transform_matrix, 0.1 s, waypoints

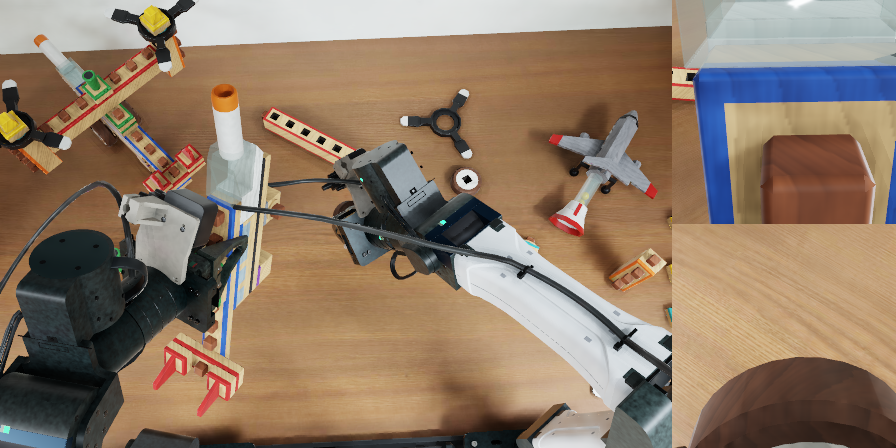R 315 -7 165, 38 40 -84, 52 -84 -16, 51. L 232 140 343, 71 -49 -51, -51 -85 10, 32. Camera 30 27 893, 36 -1 -93, -5 -100 -1
right matrix: 0.763 0.524 0.379 0.315 0.378 -0.837 0.396 -0.007 0.524 -0.159 -0.837 0.165; gripper: 0.051
left matrix: 0.484 -0.513 0.709 0.232 -0.189 -0.852 -0.488 0.140 0.854 0.102 -0.510 0.343; gripper: 0.032

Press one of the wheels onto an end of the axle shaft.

right matrix: 0.296 0.800 0.522 0.266 0.362 -0.600 0.714 0.006 0.884 -0.022 -0.467 0.255; gripper: 0.010
left matrix: 0.477 -0.513 0.713 0.232 -0.187 -0.852 -0.488 0.141 0.859 0.100 -0.502 0.343; gripper: 0.000
